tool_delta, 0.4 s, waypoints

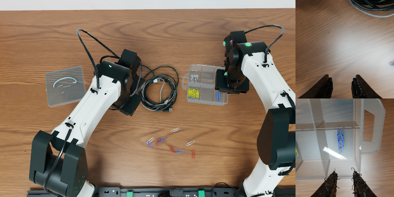R 244 812 315, 0 100 -3, 99 -1 -15, 12. L -102 784 249, 0 100 -2, 87 0 -49, 17. Camera 897, -3 94 34, 100 3 0

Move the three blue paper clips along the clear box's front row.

R449514460500501500517 L499500501500499500501
